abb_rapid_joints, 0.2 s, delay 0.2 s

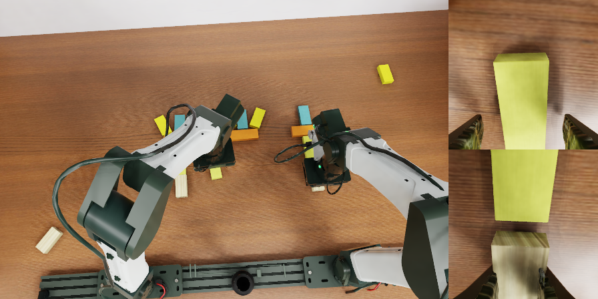R joints 8 90 45 -46 0 7, 226 -215 23, -2 -1 -100, 2 -100 1, 29. L joints -34 114 73 -51 -1 -40, 289 57 18, -1 2 -100, 11 -99 -2, 58. Camera 54 31 787, 33 -1 -94, -6 -100 -1
T_ROB_R: MoveAbsJ [7.9,90.5,44.6,-46.0,0.0,6.7], vmax, fine, tool0;
T_ROB_R: g_MoveTo 29.1;
T_ROB_L: MoveAbsJ [-33.8,114.1,73.0,-50.6,-0.7,-39.5], vmax, fine, tool0;
T_ROB_L: g_MoveTo 57.6;

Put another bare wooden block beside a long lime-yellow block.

T_ROB_R: MoveAbsJ [7.2,92.9,43.7,-42.1,-0.4,6.5], vmax, fine, tool0;
T_ROB_R: g_MoveTo 0.0;
T_ROB_L: MoveAbsJ [-32.8,114.6,71.5,-48.1,0.2,-40.9], vmax, fine, tool0;
T_ROB_L: g_MoveTo 58.0;
